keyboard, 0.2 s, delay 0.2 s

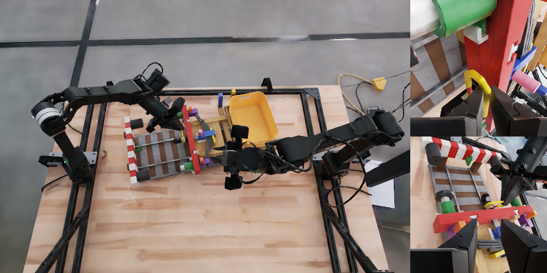R 24 785 312, -77 52 37, 13 -45 89, 19. L -104 899 457, 69 63 -35, 70 -70 13, 6. Camera 1017, -1 90 43, 100 1 0

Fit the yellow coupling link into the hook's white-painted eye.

L> r5 s3 i7 j2 x6
